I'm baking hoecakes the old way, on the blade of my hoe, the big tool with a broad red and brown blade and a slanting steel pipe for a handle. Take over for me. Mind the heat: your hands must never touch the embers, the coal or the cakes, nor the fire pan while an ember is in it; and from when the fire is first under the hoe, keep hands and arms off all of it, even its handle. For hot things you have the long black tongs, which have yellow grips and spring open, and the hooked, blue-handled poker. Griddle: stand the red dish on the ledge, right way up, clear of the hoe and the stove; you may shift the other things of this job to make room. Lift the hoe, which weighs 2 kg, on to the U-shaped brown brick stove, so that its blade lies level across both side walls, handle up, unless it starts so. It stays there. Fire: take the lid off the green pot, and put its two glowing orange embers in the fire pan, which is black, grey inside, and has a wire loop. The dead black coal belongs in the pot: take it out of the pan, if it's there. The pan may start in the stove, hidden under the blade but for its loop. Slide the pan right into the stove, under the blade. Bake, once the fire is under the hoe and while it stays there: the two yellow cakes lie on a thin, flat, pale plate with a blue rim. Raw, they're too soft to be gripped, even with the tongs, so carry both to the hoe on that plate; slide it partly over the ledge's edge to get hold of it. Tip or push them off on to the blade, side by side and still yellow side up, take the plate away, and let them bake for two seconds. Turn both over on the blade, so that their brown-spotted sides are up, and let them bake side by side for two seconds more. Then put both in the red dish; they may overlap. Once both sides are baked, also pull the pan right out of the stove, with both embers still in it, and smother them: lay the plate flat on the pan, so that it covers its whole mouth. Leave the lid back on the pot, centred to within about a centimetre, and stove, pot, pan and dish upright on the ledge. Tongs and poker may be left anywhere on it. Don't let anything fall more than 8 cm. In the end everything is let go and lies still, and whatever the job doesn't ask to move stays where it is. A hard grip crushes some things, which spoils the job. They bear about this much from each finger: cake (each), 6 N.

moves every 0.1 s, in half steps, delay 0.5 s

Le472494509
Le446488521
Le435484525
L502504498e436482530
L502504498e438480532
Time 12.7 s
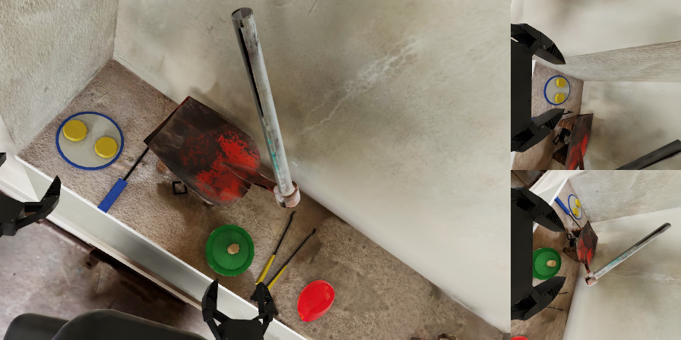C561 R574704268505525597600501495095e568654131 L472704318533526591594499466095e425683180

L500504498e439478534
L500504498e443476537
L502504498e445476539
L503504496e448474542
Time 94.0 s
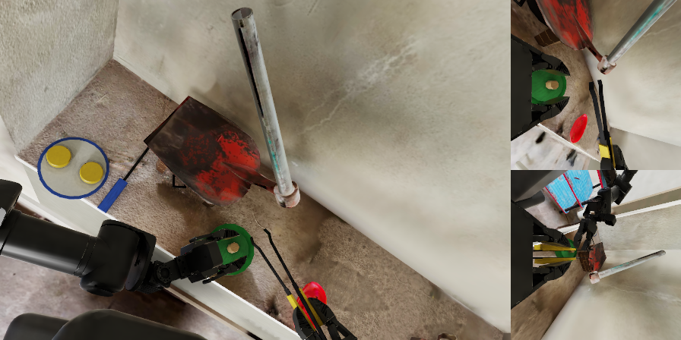C561 R611700251451534580585500552032e623618156 L584725284588534534536500407050e448682277

L469502505509500506500
L439506510519500509500
L453506504515502507500
L453506500515502507500
L438504506521502510500
L428508508520502512500
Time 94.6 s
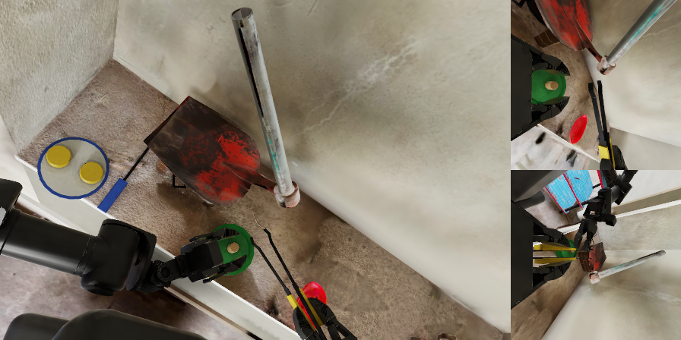C561 R611700251451534580585500552032e623618156 L583725285587534535536501407050e447682278

L430504506520502512500
L430506506522500512500
L432506507522500512500
L432508507522500512500
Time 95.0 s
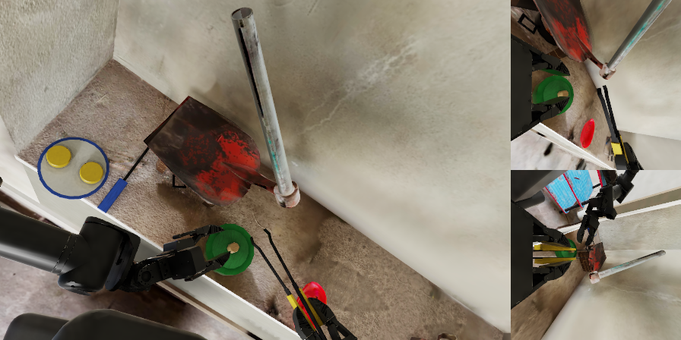C561 R611700251451534580585500552032e623618156 L572725287585534539536515408050e439679280

L430506508522500512500
L436508507520500512500
L436506509520500514500
L431508510522500514500
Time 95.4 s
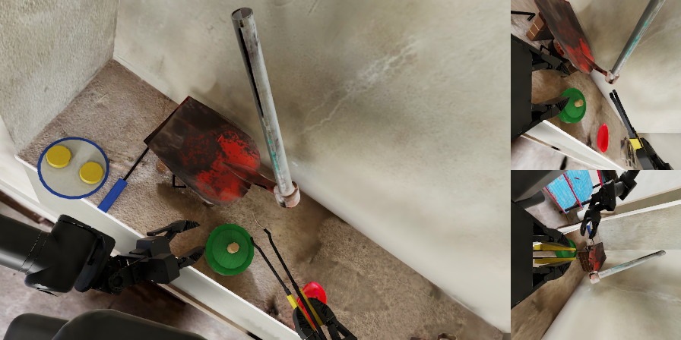C561 R611700251451534580585500552032e623618156 L557726290582535545534533412050e429674281

L437506510520498512500
L437508510520498514500
L435506511522498514500
L441508510518496513500
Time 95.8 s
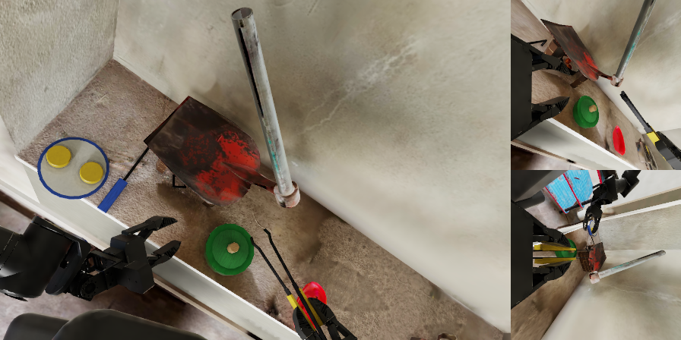C561 R611700251451534580585500552032e623618156 L544727292579534551531550419050e420669280

L441508510518496513500
L435506513524496514500
L445508511518496513500
L446510509518496513500
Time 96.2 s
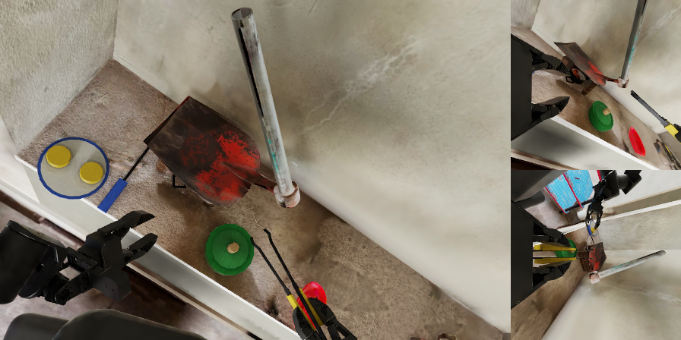C561 R611700251451534580585500552032e623618156 L530728295575532557526565429050e413665279

L438506518524496514500
L447510511516496513500
L449508514518494513500
L438506518524492516500
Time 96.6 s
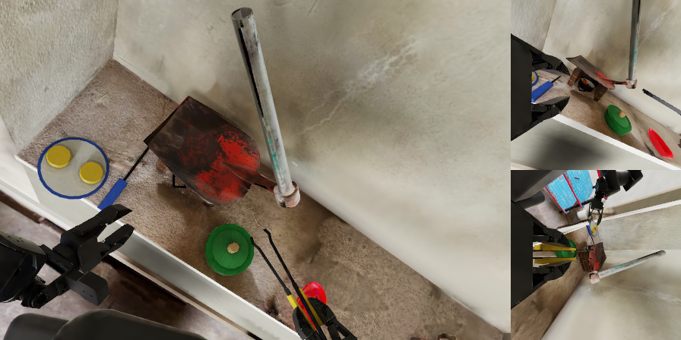C561 R611700251451534580585500552032e623618156 L518729298570530565522577441050e407662277

L452510510516496513500
L451512512516494513500
L440510520524490516500
L453512512516494515500
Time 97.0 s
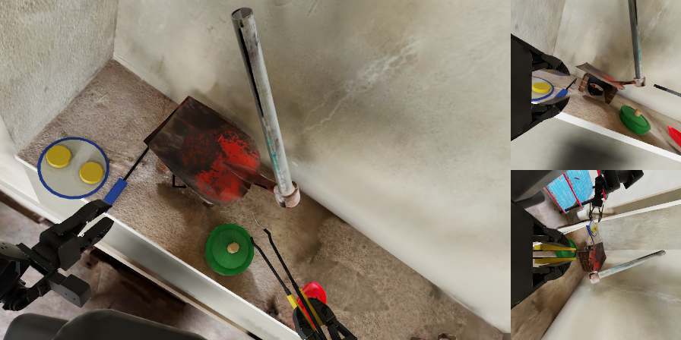C561 R611700251451534580585500552032e623618156 L507730302565526571516587453050e404660275

L462512510512496512500
L461508514516494511500
L461510512514492511500
L472508507510494510500
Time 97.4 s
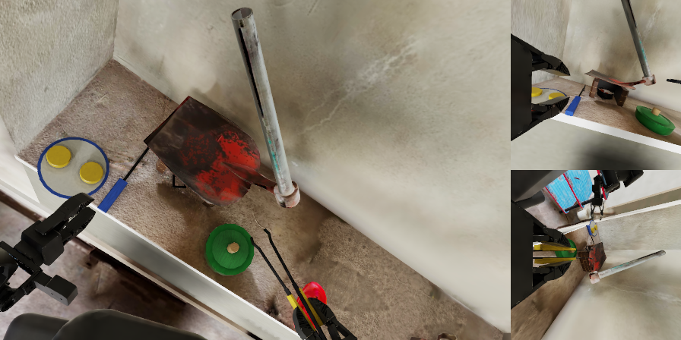C561 R611700251451534580585500552032e623618156 L496730306559520578509594468050e402660273

L479506506509496508500
L481506505507498505500
L485506506505498505500
L485506506505498505500
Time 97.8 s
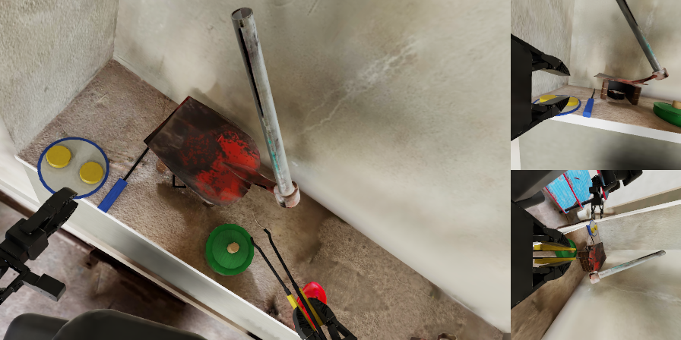C561 R611700251451534580585500552032e623618156 L487731309553516583502598480050e401660271

L485506504505498505500
L485506504505498505500e493510485
L487504504506498503500e491510482
L490506500
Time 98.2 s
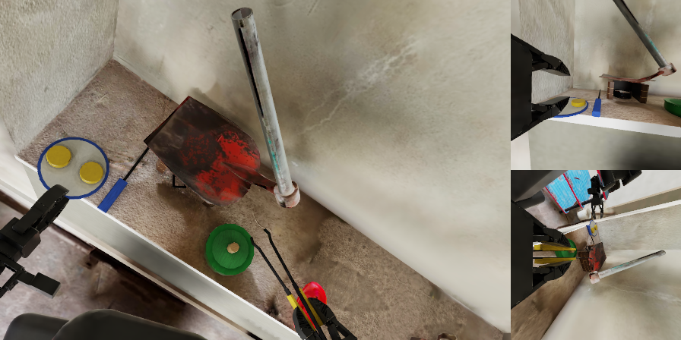C561 R611700251451534580585500552032e623618156 L483732310550513586498599486050e400662270

L496504499
hold
hold
hold
